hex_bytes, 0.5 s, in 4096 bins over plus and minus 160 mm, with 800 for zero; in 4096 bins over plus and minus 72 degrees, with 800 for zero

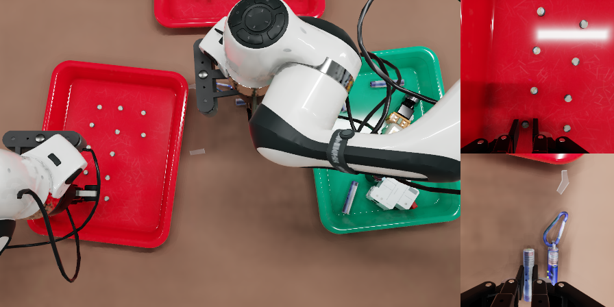R 25 846 221, 0 100 -1, -7 1 100, 13. L -304 845 38, 0 100 0, 100 0 1, 21. Camera 865, -2 99 14, 100 2 0

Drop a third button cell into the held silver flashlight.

800800800800800800FFC7F58007FD800800800C60
